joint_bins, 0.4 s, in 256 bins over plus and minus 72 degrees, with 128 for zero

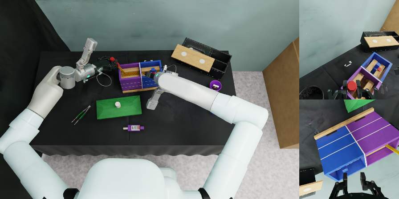R joints 99 32 -107 -90 -24 -7 48, 563 -49 204, 54 26 -80, 13 92 38, 28. L joints -71 49 75 -78 -80 26 -15, 623 140 250, 61 -63 -47, -63 -75 19, 19. Camera 46 -43 1177, 37 0 -93, 0 -100 -1

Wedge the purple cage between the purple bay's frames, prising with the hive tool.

111 147 144 111 165 150 124 138 128 128 128 128 128 128 128 0
